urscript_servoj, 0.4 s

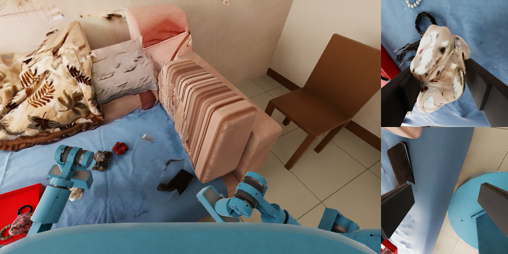R joints -76 87 38 -114 5 100 102, 310 -79 120, 32 18 -93, -68 -64 -36, 72. L joints -97 -93 101 -100 18 108 -3, 413 498 64, 2 27 -96, -6 -96 -28, 45. Torso joints 115. Base. Camera 60 -1 859, 68 -1 -74, -1 -100 1
servoj([-1.3324, 1.5136, 0.6717, -1.9927, 0.0786, 1.7493, 1.7744]) # right
rq_move(0) # right
servoj([-1.6908, -1.6155, 1.7677, -1.7371, 0.3129, 1.8840, -0.0481]) # left
rq_move(97) # left
set_torso([0.115])
set_base([0.000, 0.000, 0.0000])

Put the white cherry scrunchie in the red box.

servoj([-1.6957, -1.6113, 1.7649, -1.7756, 0.3133, 1.9258, -0.0342]) # left
rq_move(255) # left
